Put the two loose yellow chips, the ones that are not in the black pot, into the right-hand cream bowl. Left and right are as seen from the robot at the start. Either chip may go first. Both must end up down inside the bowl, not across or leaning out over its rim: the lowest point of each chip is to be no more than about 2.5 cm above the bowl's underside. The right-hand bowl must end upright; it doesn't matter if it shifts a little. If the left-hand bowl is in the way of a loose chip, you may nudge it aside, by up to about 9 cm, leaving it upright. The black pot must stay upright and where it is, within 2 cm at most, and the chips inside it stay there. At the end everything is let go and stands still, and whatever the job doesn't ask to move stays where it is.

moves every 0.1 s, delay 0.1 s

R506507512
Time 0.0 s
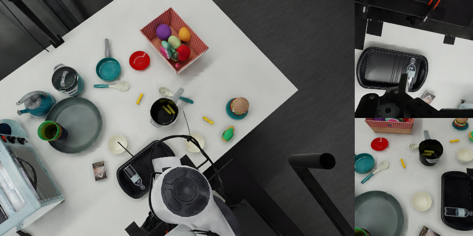C580 R486671219484596476442471424088e565586139

R513515524501500499500
R522526542503500498490
R525530549504499498490
R527532552504499498486
R527532552504499497494
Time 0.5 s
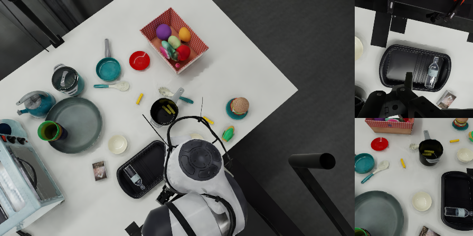C580 R495682235487597480441476423077e558581148

R526533552505499497488
R526534552505499497494
R527535551505499497489
R526536551505499497494
R524537550505499497488
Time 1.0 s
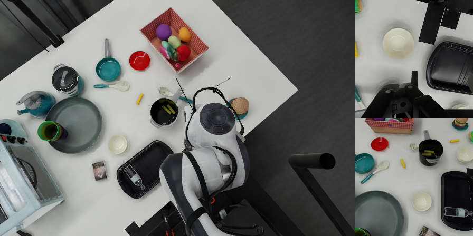C580 R510700261492599488441486421063e543576169

R524539549505499497492
R522541547505499498487
R521542546505500498494
R521546543504500498489
R519548541503499498494
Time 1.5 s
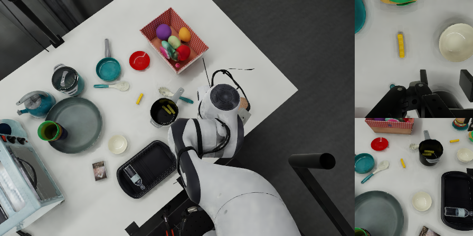C580 R523721285498600496441496420046e526580196

R513542531503499499490
R508534523502499500495
R502514510
R500503505
R499497501
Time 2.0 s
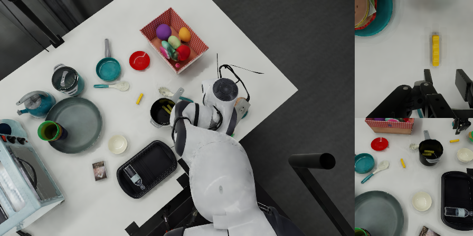C580 R529738296500600499441499419036e516591214

R498499499
hold
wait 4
R503509498
R507518495500498500500
R510533494501497500500
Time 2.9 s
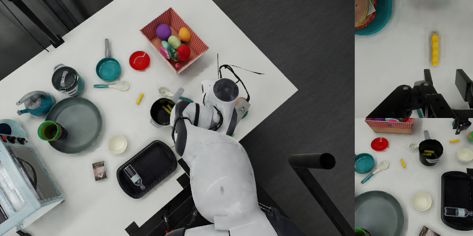C580 R528738296499600499442499419036e516591214

R509541496501497500500
R504535498
R501525501
R498512503
R499509502
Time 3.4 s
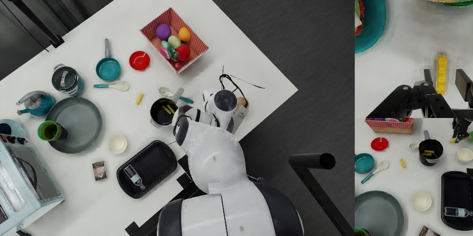C580 R532754293500600500445500417036e516599223

R501506501
R500503501
hold
hold
R500500501500500500464
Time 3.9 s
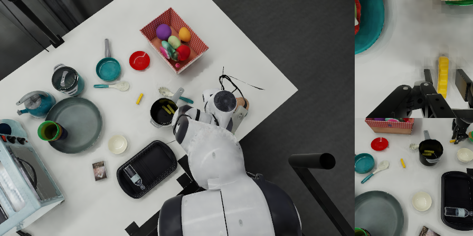C580 R532756293500600500445500417036e516601225

R500501501500500500464
R500501500500500500467
R500501500500500500477
R500501500500500500486
R500500500500500500490
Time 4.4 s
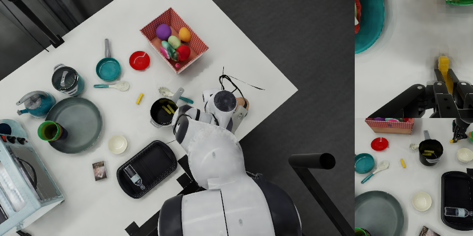C580 R532756294500600500445500417011e516600225

R499490499500500500490
R499480497500500500490
R496473490
R493473484499502500490
R492481480499516499490
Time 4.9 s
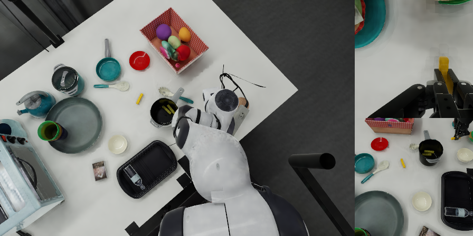C580 R530749292499600500444500417011e516596220

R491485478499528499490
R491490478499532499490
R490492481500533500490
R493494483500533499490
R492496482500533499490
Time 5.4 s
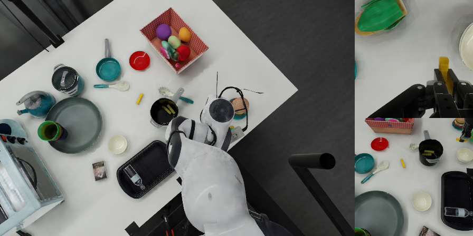C580 R526743283499600500410499456009e513590210

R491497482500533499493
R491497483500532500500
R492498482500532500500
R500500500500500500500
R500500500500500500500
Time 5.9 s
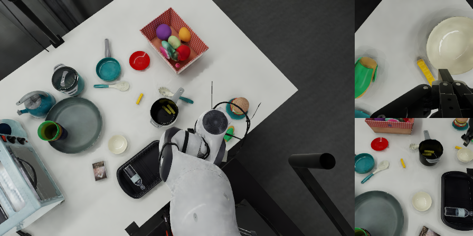C580 R521742275500600500400500506000e510587205

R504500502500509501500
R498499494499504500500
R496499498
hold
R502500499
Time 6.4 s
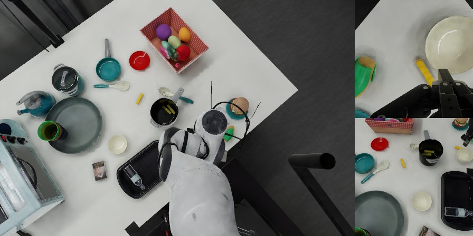C580 R521742275500600500400500510000e510587205

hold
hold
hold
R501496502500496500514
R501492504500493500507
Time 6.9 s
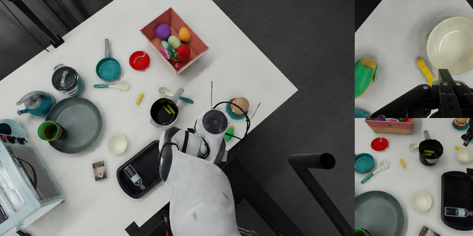C580 R522742275500600500400500509001e510587205

R501491510500487500515
R502492514500483500507
R504497518500483500521
R504499518500483500512
R502501511500490500511
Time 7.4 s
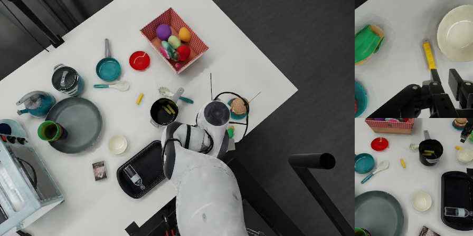C580 R523739281500600500402500482024e512587205

R499501504
R498500499
hold
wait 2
R500509499
R501518497500499500500
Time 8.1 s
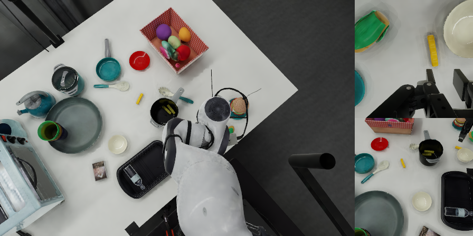C580 R524739283500600500403500477030e512589208

R503531497
R503536499
R500530501
R500522502
R499512502
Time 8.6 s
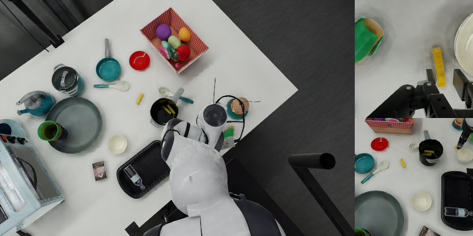C580 R525753281501600499403501476030e509596216

R500509502
R500505501
R499502501
hold
hold
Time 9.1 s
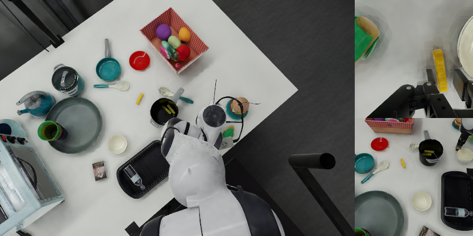C580 R525756282501600500403501476030e509598219

hold
R500501501500499500470
R501501501500499500470
R502501501500500500473
R503501501500500500483
R502501501500500500490
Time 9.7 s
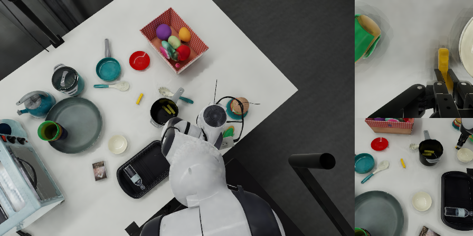C580 R525756282501600500403500476011e509598219

R500501500500500500490
R500488500500500500490
R502474500
R501462497
R500462494499502500490
